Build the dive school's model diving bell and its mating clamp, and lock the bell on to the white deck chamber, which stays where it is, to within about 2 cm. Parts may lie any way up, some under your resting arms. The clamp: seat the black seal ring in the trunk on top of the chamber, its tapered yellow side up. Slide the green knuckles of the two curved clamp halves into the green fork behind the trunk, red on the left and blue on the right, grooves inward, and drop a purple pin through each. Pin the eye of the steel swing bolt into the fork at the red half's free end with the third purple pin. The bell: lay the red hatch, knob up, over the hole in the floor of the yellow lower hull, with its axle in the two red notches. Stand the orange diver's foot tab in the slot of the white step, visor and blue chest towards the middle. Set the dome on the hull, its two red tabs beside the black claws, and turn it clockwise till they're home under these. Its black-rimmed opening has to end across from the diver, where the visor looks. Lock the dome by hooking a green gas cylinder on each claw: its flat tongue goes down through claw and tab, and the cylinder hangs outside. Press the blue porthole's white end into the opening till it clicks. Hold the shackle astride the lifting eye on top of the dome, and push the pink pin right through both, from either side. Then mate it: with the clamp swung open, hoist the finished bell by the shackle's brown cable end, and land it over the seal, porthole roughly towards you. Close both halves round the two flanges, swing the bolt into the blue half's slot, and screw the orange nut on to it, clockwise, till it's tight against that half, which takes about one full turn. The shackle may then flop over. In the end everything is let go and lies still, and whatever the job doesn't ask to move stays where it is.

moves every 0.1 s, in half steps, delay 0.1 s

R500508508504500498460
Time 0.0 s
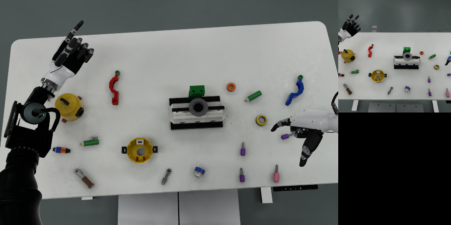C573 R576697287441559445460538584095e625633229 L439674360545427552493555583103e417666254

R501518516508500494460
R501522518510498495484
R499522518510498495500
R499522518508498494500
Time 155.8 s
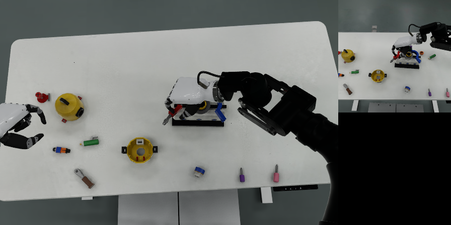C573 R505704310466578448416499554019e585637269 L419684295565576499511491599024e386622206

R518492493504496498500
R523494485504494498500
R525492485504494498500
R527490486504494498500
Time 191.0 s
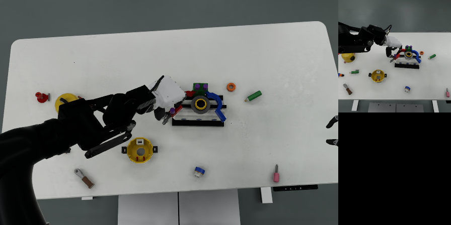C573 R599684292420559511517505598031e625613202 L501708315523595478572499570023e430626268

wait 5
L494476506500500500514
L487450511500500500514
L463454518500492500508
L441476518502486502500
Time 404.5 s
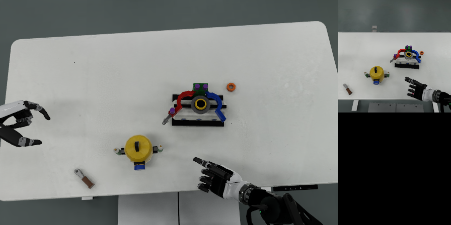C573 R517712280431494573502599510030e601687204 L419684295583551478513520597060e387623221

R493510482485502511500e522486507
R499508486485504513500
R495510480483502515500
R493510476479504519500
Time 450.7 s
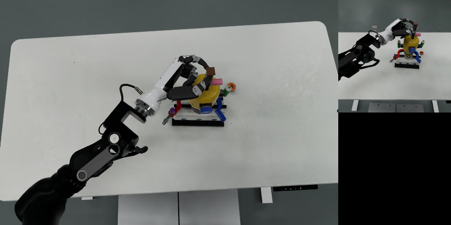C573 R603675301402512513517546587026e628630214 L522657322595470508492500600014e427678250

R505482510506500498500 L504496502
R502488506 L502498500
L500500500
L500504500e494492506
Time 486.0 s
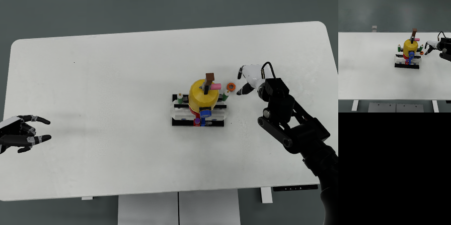C573 R556729344449586505511501599047e594666256 L421685295594521526466558574057e386621210

L492496500
L492496502
Re496508496 L492496502502500502500
Re496510496 L492498502
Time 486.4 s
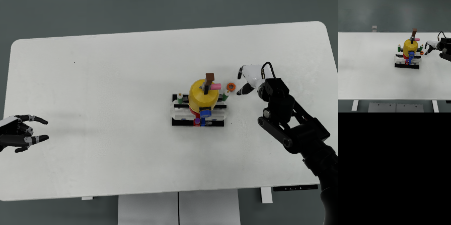C573 R556729345449586506512500599047e594666255 L420684295594522526466558575057e386621210

R496506496 L494498500
hold
hold
hold
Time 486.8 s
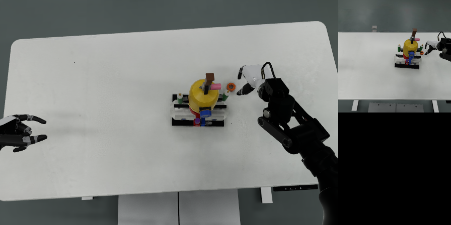C573 R556729344449586505512501599047e594667255 L419684295594522526466557575057e386621210

hold
hold
hold
hold
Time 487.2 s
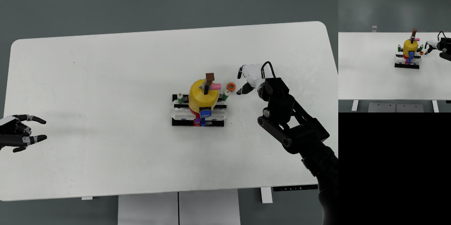C573 R556729345449586505511501599047e593667255 L419684295594522526466557575057e386621210

R498506500
R494512502
R490514503
R490512503500500498500
R490510503
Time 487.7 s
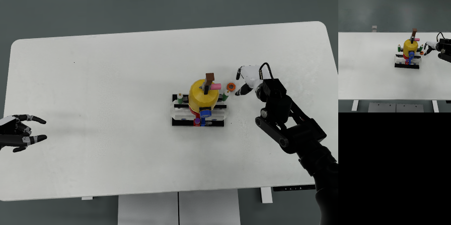C573 R555732345450586505511501599047e592668256 L419684295594522526466557575057e386621210

R492506504
R494506504
R494506504
R494504504
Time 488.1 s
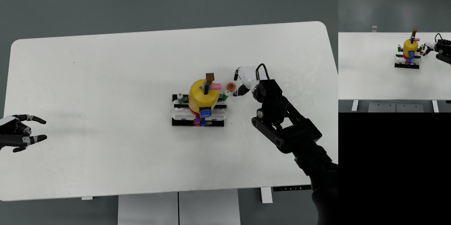C573 R554734345450587505512501599047e590668256 L419684295594522526466557575057e386621210

R494504504
R496502504
R494502504
R496502504
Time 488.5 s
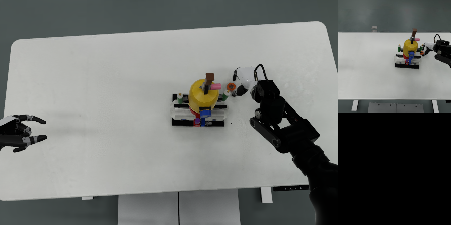C573 R553735345450587505512501599047e589669256 L419684295594522526466557575057e386621210

R494502504
R496502504
R494504504
R496504504
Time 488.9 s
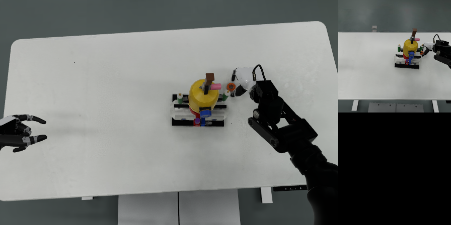C573 R552736345450587505512501599047e588669257 L419684295594522526466557575056e386621210

R494502502
R496502504
R496504504
R496502502
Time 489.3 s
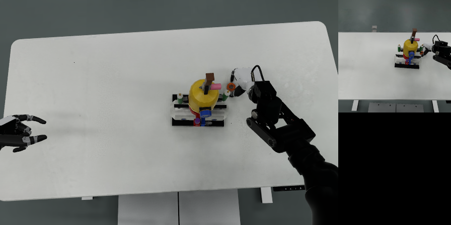C573 R552737345450587505512501599047e587670257 L419684295594522526466557575056e386621210

R496498502
hold
hold
hold
R500498502500500500460
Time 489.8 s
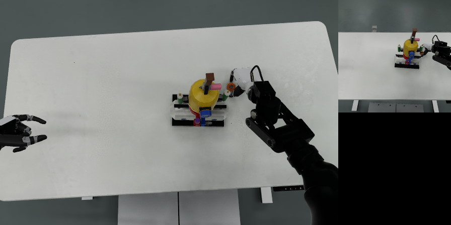C573 R551737345450587505512501599047e587670257 L419684295594522526466557575056e386621210

R500498502500500500460
R500498502500500500474
R500500500500500500478
R500500500500500500478
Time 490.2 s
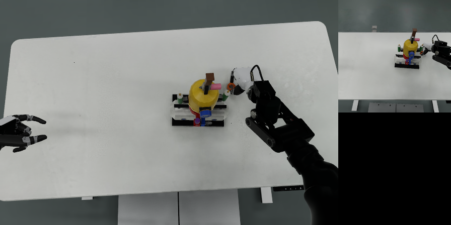C573 R551737346450587505512501599027e587669257 L419684295594522526466557575056e386621210

R500500500500500500478
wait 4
R500488500
R500476500
R504476502
R504476502
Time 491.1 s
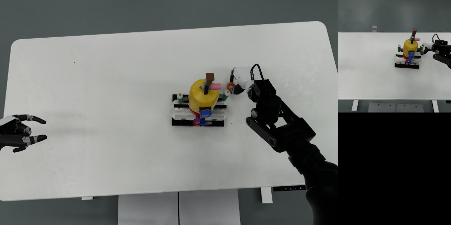C573 R551734346450586505511501599027e588669257 L419684295594522526466557575056e386621210

R504472500
R502468502
R504472502
R504484502
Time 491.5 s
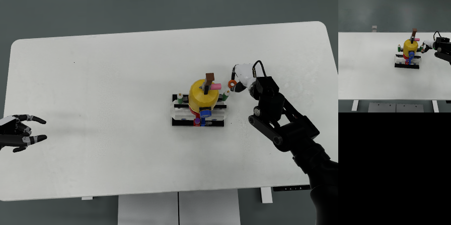C573 R551729345450586505511501599027e589668257 L419684295594522526466557575056e386621210

R504494502
hold
hold
R508498496500500502490 L512502501500500500508
R512496495500502508490 L524506503500500498508
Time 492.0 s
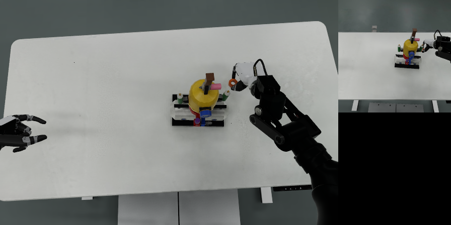C573 R551728346450586505511501599027e590667257 L419684295594522526466557575056e386621210

R517500491497502510490 L528508504
R519502489498502508490 L530510502
R519500489500502508490 L530510502500498498500
R517500489499502510490 L530510502500498496500
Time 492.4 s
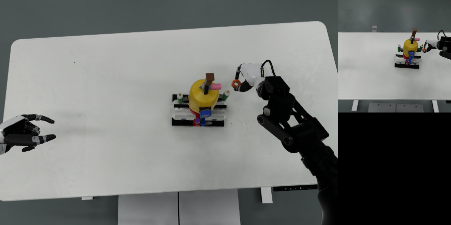C573 R554727344444583505512502599027e594667255 L426686296594521526466557575057e386622211

R517500489497502510490 L528510500
R517500491498502508490 L526508500498500498500
R515500491500502508490 L528508502498500496500
R513500489500502508490 L528510502
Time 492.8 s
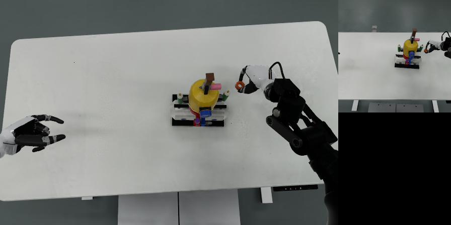C573 R556726342439579505513504599027e598667252 L431687296595519527467558575057e386622212

R513502489497502510490 L530512502498498498500
R513500491497502510490 L530510502
R515500491498502508490 L530510500498500496500
R513500489498502508490 L530510502
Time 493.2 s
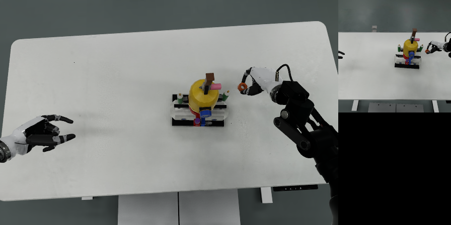C573 R558726341434575505514506599027e600668250 L436688297595518527468558575057e386622214

R513500489499502510490 L528510502498498498500
R513502489500502508490 L526508502
R511502491498502508490 L526510500500500496500
R507500490497502510490 L530510500
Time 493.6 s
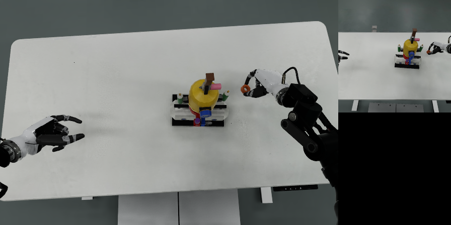C573 R560725339429570505515508599027e603668247 L442690297595515528468559575057e386623217

R507500490497502510490 L530512500498498498500
R509502489500502508490 L530510502
R507500488500500508490 L530510502498498496500
R507500488497502510490 L530510500
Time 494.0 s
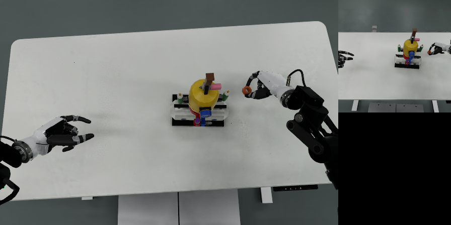C573 R561725337424565505515510598027e604668246 L448691298595514529468559574057e386624221

R507500490497502510490 L530512500
R507502490498502508490 L528510500498500498500
R507500490498502508490 L528508500
R503500488500502508490 L528510502498498496500
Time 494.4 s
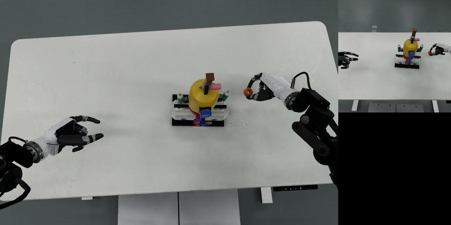C573 R562724336421561506516512598027e605669244 L453693298595513530469560574057e387625224

R501500488499502510490 L530510502
R503502488497502510490 L530510500
R505500490498502508490 L530510500500500498500
R503500490498502508490 L530508502
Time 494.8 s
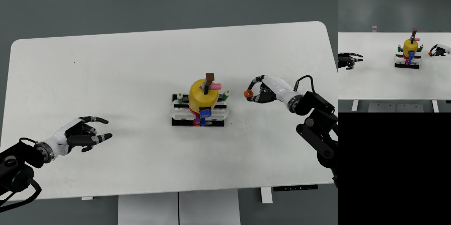C573 R562723334417555506517514598027e607669242 L459695299595511531469561573057e388626228

R501500490499500510490 L530510502498500496500
R501500490499500510490 L530508502
R505502490498502508490 L528510502498498498500
R503502490498502508490 L530508502
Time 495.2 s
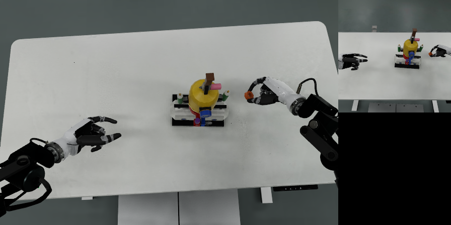C573 R562723333413550506516515598027e608670240 L464696299595509531470562573057e389628232

R499500490497502510490 L530508500500500496500
R499500488497502510490 L530508500
R499500488499502510490 L530510500
R499500488499502510490 L532510502498498498500
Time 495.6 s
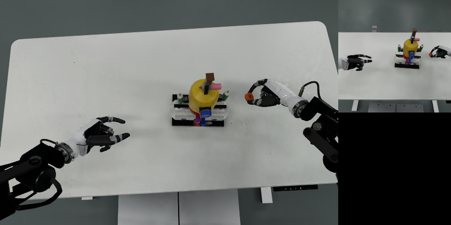C573 R562722331410543507516518597027e608670238 L470698299594507532471562573057e391630237

R499500490498502508490 L532510502
R498500492498502508490 L528508500498500496500
R499500490498502508490 L528508500
R499500488497502510490 L528510502
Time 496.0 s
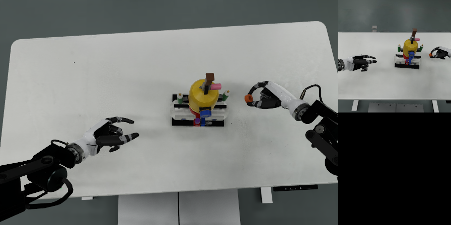C573 R561721329408538508517520597027e609671236 L475699300594506533471563572057e393633240

R499500490499500510490 L530510502500498498500
R499502490500500508490 L530508502e511524517
R501502490498502508490 L530510500498500498500
R499500488497502510490 L530512500498500496500
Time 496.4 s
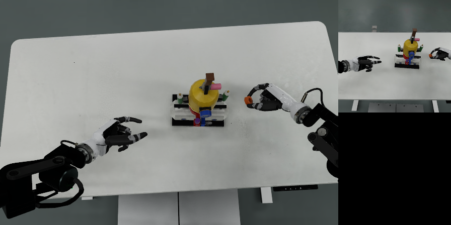C573 R561721328406532509516521596027e609672235 L481700300594504534471563572057e395636244

R499498488497502510490 L530512502
R499500490498502508490 L528510502
R499500490500502508490 L528508502500498498500
R497500490499502510490 L528508502
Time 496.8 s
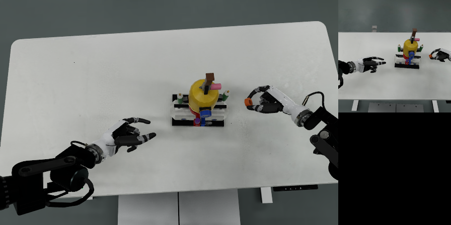C573 R560720326404526510516523596027e609673233 L486702301594503534472564572057e398640248

R499500490497502510490 L530510500498500496500
R499500490497502510490 L530510502
R497500490499502510490 L530510502498498498500
R497502488499502510490 L530510502
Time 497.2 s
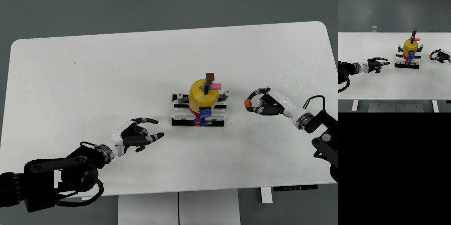C573 R560719324402518511515525595027e610674231 L493704301594501535473565571057e402644251

R497500490497502510490 L530510502500498498500
R498500492498500508490 L526508502500500496500
R497500490497500510490 L528508500
R497500488497502512490 L528508502498498498500e525508522
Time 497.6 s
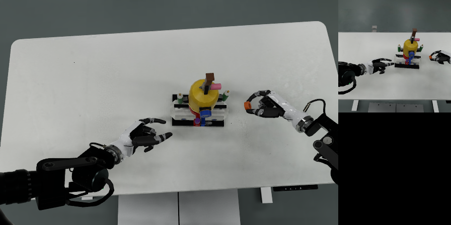C573 R559719323401512511514527595027e610675229 L498705302593499535474565571057e406648254

R495500486497502514490 L530508502e529508522
R495500486497502514490 L532506502500500498500
R497500486497504512490 L532506502
R497500486497504512490 L528508502
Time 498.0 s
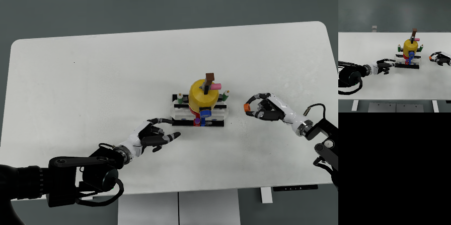C573 R558718320401503513513530594027e609676227 L504706302593497537474566571057e410650257

R491500483497502516490 L528506500
R487498481497502518490 L530504500500498498500
R487498481497504520490 L532502500e531500520
R489498481497504518490 L528504500e531492520
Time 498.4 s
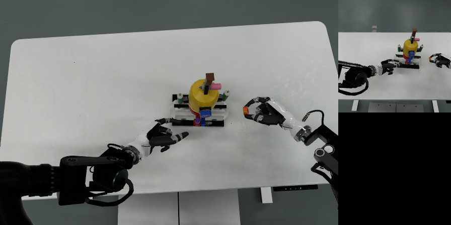C573 R557717318401493515512533594027e609677225 L509707302593497538474566570057e414652259

R483500481497502518490 L526496502
R479498481497502520490 L522496499
R477498479497504522490 L520498501
R479498481497504518490 L518498501
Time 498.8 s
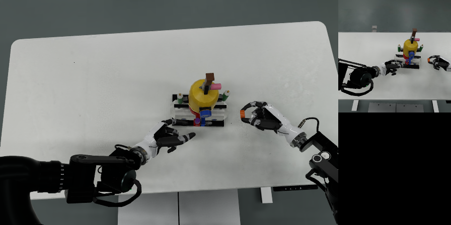C573 R553716314404478518509536593027e607680221 L514707302593496537474566570057e419652262

R477500485497502514490 L514498501
R475498486497502514490 L510498501e515486511
R473496486497504516490 L510498503e517484513
R473498486499504516490 L512496503
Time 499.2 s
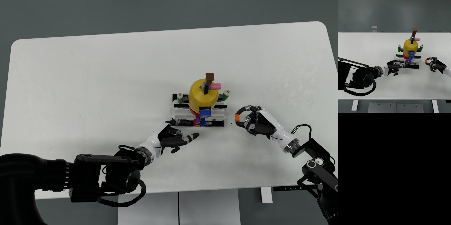C573 R548715311407469520507539592027e605683218 L516707302593496538474567570057e421652264

R475500486499502514490 L510498501
R481500491497502510490 L506500500
R482500493498502508490
R481500491498502508490
